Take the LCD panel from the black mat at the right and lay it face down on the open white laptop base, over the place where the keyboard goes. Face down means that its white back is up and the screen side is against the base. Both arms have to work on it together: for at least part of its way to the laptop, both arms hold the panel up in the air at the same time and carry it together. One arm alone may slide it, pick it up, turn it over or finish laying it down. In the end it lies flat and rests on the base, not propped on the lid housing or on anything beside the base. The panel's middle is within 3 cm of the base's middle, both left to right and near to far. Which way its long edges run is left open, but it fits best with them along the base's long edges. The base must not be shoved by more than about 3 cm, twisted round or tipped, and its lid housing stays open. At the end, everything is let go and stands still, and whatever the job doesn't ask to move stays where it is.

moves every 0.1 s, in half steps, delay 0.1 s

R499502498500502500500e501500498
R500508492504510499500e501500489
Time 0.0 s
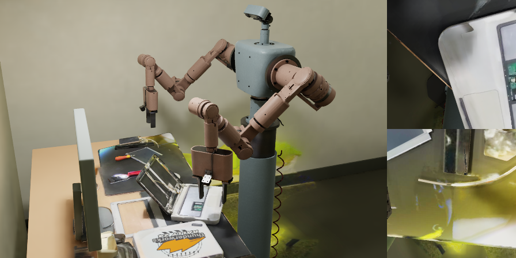C519 R443684785499600497467502594082e479651820 L517687591503600499411503545082e547653628

R497516482506520500500e501502477
R494520475508528500500e504502463
R494526466513534500500e505502453
R492528461516538504500e507502446
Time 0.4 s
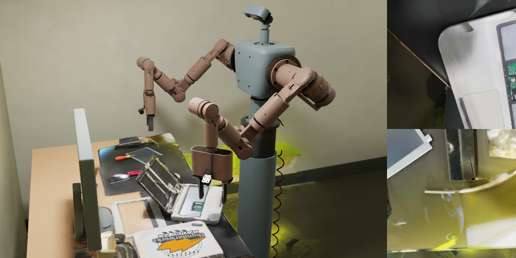C519 R442688782499600502484497599082e480652815 L517687591503600499411503545082e547653628

R491528457517542509500e509500439
R488526453519544515500e512498434
R488522453520544519500e515496431
R486514454519544523500e516492428
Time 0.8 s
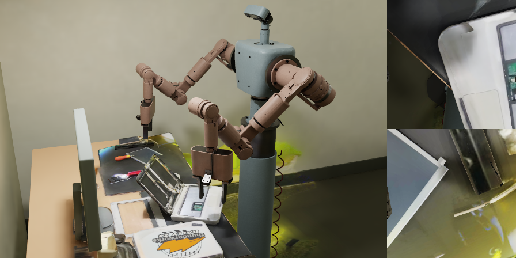C519 R439694773493598517519485597082e482652803 L517687591503600499411503545082e547653628

R484504453519542530500e516490428
R480494454519538534500e519488430
R478484454516532539500e520486435
R477476459514528540500e518486442
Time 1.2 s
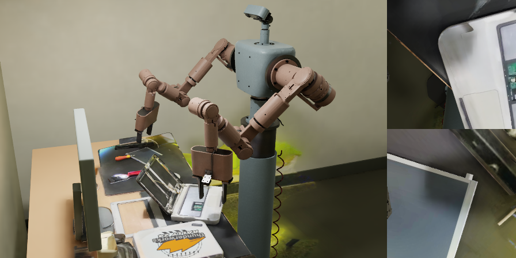C519 R434695764479592534553482583082e486650789 L517687591503600499411503545082e547653628

R480472460510524539500e518486449
R481468464506520536500e518486455
R485468469505514530500e514488464
R489474476503508524500e511490474
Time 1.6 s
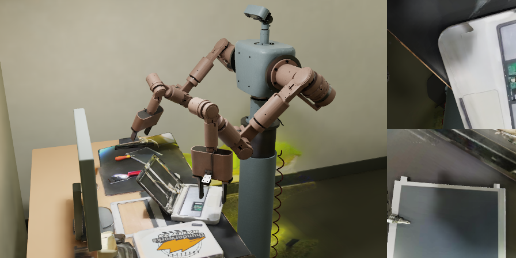C519 R430689757462581544570494571082e489648779 L517687591503600499411503545082e547653628

R494484485502504514500e506494486
R499494496e502496493
hold
hold
